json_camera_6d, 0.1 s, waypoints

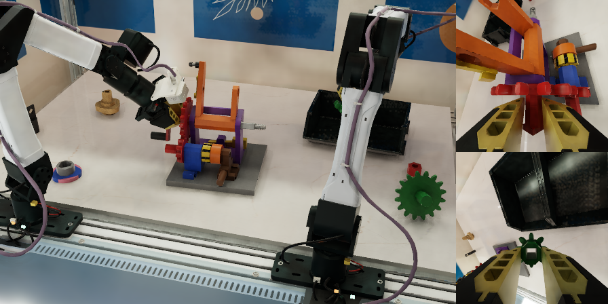R 285 -117 1372, -30 58 76, 73 65 -21, 27. L -112 -78 1347, 72 50 48, -18 81 -56, 22. Camera 756, 0 -85 -52
{"right": {"position": [0.285, -0.117, 1.372], "rotation": [0.614, -0.491, 0.618, 0.729, 0.653, -0.205], "gripper": 0.027}, "left": {"position": [-0.112, -0.078, 1.347], "rotation": [0.671, -0.318, -0.669, -0.181, 0.805, -0.565], "gripper": 0.022}}

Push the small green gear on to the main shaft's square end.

{"right": {"position": [0.235, -0.092, 1.354], "rotation": [0.713, -0.086, 0.696, 0.468, 0.798, -0.380], "gripper": 0.000}, "left": {"position": [-0.112, -0.078, 1.347], "rotation": [0.673, -0.318, -0.668, -0.182, 0.803, -0.567], "gripper": 0.000}}
